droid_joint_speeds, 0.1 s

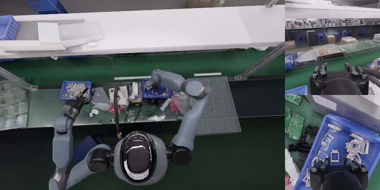R joints -132 -67 71 82 39 -15 -50, 518 -142 41, 0 0 -100, 92 40 1, 34. L joints 100 -39 -83 -127 -61 38 24, 444 339 312, 86 -39 -34, -42 -91 0, 51. Camera 66 -18 1287, 31 -1 -95, -5 -100 0

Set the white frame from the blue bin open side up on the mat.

[-0.02, 0.00, -0.01, 0.03, 0.00, -0.02, 0.03, 0.68, 0.00, 0.00, 0.00, 0.00, 0.00, 0.00, 0.00, 0.51]
